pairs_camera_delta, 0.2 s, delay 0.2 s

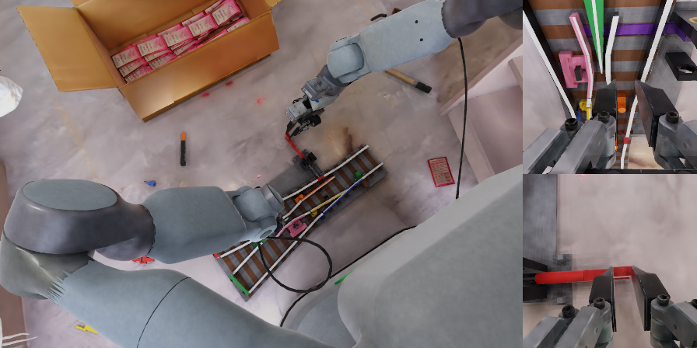R 82 -116 1100, -40 50 76, -60 -78 20, 16. L 36 105 992, 19 11 98, -59 -78 20, 16. Camera 1089, 0 -25 -97

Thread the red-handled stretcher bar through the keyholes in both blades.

R: position x=+7 y=+7 z=-1 rotation rx=-0.2 ry=+0.3 rz=-0.1 grip=-16 | L: position x=+0 y=+0 z=+0 grip=+1
